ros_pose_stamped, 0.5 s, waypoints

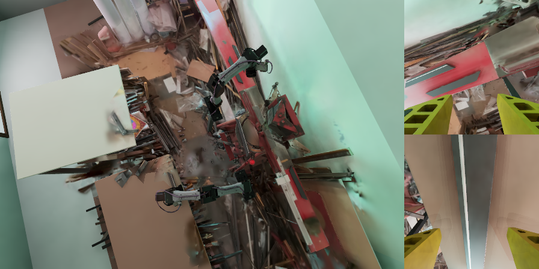R -490 -167 -50, 2 8 -100, -100 1 -2, 71. L 295 389 239, 34 6 -94, -37 -91 -20, 48. Camera -248 -97 1397, 7 17 -98, 93 -36 0
right_pose: {position: {x: -0.4902, y: -0.1668, z: -0.0498}, orientation: {x: -0.704, y: 0.708, z: 0.022, w: 0.038}}
right_gripper: {position: 0.0713}
left_pose: {position: {x: 0.2955, y: 0.3894, z: 0.2388}, orientation: {x: -0.963, y: 0.203, z: -0.164, w: 0.067}}
left_gripper: {position: 0.0476}

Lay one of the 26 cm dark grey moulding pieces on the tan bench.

right_pose: {position: {x: -0.4816, y: -0.1652, z: -0.0012}, orientation: {x: -0.589, y: 0.805, z: 0.025, w: -0.062}}
right_gripper: {position: 0.0944}
left_pose: {position: {x: 0.3005, y: 0.4310, z: 0.1828}, orientation: {x: -0.896, y: 0.420, z: -0.077, w: 0.123}}
left_gripper: {position: 0.0467}
